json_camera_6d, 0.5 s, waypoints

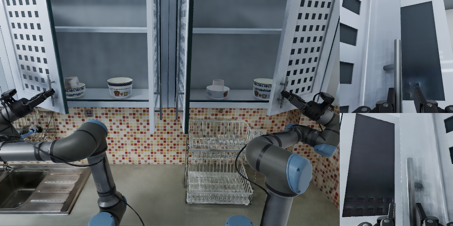R 529 -89 1073, -84 -54 11, 34 -35 87, 28. L -545 -94 1066, 87 -48 4, 24 36 -90, 28. Camera 1057, 0 -93 -37
{"right": {"position": [0.529, -0.089, 1.073], "rotation": [0.433, -0.768, -0.471, 0.339, -0.346, 0.875], "gripper": 0.028}, "left": {"position": [-0.545, -0.094, 1.066], "rotation": [-0.423, -0.796, -0.433, 0.237, 0.363, -0.901], "gripper": 0.028}}

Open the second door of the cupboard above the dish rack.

{"right": {"position": [0.550, -0.079, 1.048], "rotation": [0.444, -0.781, -0.439, 0.263, -0.355, 0.897], "gripper": 0.028}, "left": {"position": [-0.566, -0.084, 1.041], "rotation": [-0.429, -0.808, -0.405, 0.167, 0.370, -0.914], "gripper": 0.028}}
